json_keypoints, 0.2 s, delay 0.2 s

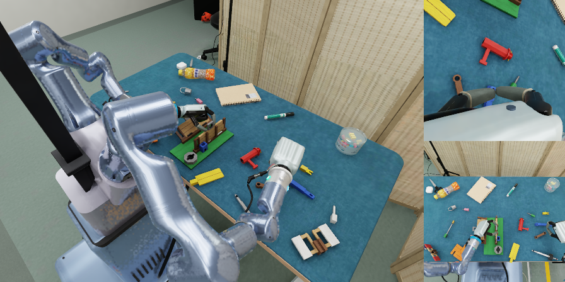R 377 -322 164, 29 49 -82, 89 18 43, 0, tips -6 84 129, -3 110 135, -12 86 85, -30 85 81, -49 91 78. L 385 -23 91, 2 -87 -49, 100 2 0, 38, tips -8 65 135, -6 125 143, 5 86 86, 23 87 81, 41 93 79. Camera -130 -521 780, 49 47 -73, 68 -73 0
{"right": {"points": [342.2, -381.8, 262.5, 368.3, -324.3, 160.0, 386.0, -320.6, 168.5], "thumb": [-5.7, 84.0, 128.7], "index": [-3.4, 110.5, 135.2], "middle": [-12.1, 86.0, 85.2], "ring": [-30.1, 85.5, 80.6], "little": [-49.2, 91.0, 77.9]}, "left": {"points": [383.5, 81.8, 149.8, 414.4, -22.5, 91.5, 356.5, -23.5, 91.4], "thumb": [-7.8, 64.9, 135.2], "index": [-6.3, 125.3, 142.7], "middle": [4.7, 86.0, 85.6], "ring": [22.6, 87.0, 81.1], "little": [41.2, 93.4, 78.5]}}

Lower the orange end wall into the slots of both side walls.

{"right": {"points": [342.3, -381.5, 262.7, 368.3, -324.1, 160.1, 386.0, -320.4, 168.6], "thumb": [-5.7, 83.7, 128.9], "index": [-3.4, 109.7, 134.8]}, "left": {"points": [384.6, 89.7, 158.3, 418.3, -14.7, 100.4, 355.0, -15.7, 100.0], "thumb": [-7.8, 65.7, 135.0], "index": [-6.3, 124.7, 142.5]}}
